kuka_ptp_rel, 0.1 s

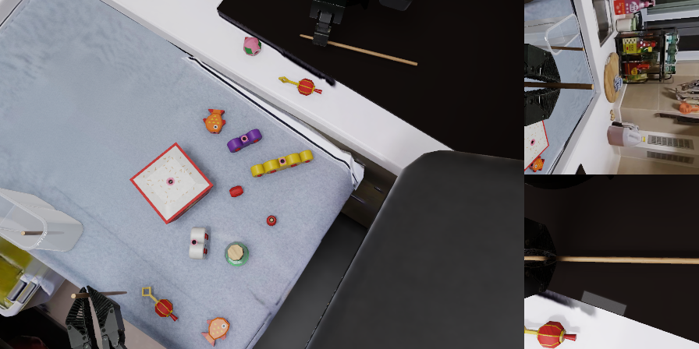R joints -53 -70 71 -92 93 -69 10, 337 -432 96, 0 0 -100, -31 95 0, 4. L joints 41 27 8 -128 20 1 -24, 369 177 259, 81 -56 -18, -57 -82 -1, 5. Camera 176 27 926, 12 -19 -97, -84 -55 0

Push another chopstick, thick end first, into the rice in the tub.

R: PTP_REL {A1 -0.01, A2 0.06, A3 -0.04, A4 0.07, A5 0.04, A6 0.01, A7 -0.02}
R: GRIP(0.0)
L: GRIP(0.0)
